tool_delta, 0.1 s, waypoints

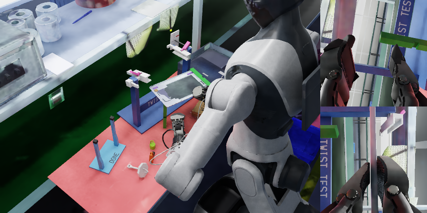R 152 898 1009, -100 -3 2, 3 -100 -1, 7. L 80 956 912, -1 -6 100, 19 98 6, 39. Camera 1140, 0 69 72, 100 0 0

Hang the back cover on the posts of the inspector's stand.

R501490501500501499493 L506483503499500503499
